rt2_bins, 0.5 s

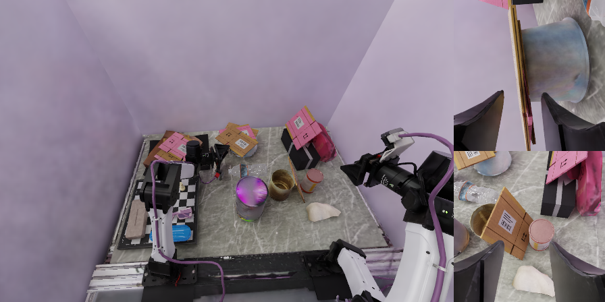R 220 -313 347, 90 26 -34, 28 -96 0, 48. L 496 67 111, 25 -95 -18, -4 17 -98, 40. Camera -82 72 826, 63 -1 -78, -5 -100 -3

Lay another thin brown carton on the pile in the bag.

0 128 128 128 128 128 128 117 127 127 127 128 129 127 140
